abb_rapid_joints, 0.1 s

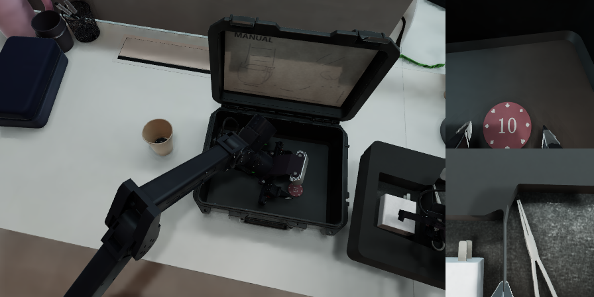R joints -9 80 82 -61 -2 -3, 344 -357 205, 48 -5 -88, -11 -99 0, 1. L joints -34 149 129 -40 44 53, 424 -128 20, -13 -78 -61, -99 15 1, 55. Camera 146 -7 778, 42 8 -91, 19 -98 0
T_ROB_R: MoveAbsJ [-9.3,80.0,81.9,-60.7,-1.7,-2.9], vmax, fine, tool0;
T_ROB_R: g_MoveTo 1.4;
T_ROB_L: MoveAbsJ [-34.2,149.5,129.1,-39.7,44.5,53.5], vmax, fine, tool0;
T_ROB_L: g_MoveTo 54.7;

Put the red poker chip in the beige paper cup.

T_ROB_R: g_MoveTo 0.0;
T_ROB_L: MoveAbsJ [-34.5,150.4,129.8,-40.1,43.7,53.6], vmax, fine, tool0;
T_ROB_L: g_MoveTo 50.1;
